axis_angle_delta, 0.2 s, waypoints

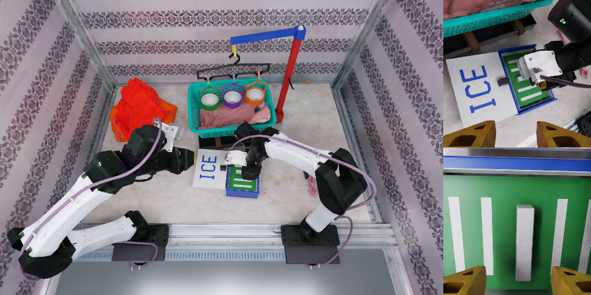R 228 -87 84, 3 17 -98, 100 -8 2, 41. L 176 107 305, 49 -58 -65, -40 -81 42, 26. Camera -164 -4 945, 50 2 -87, 0 -100 -2

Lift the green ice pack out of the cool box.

right position: 0.4 0.8 -1.7; rotation: -0.04 0.28 -0.96 0.6; gripper: 4.2
left gripper: 2.6
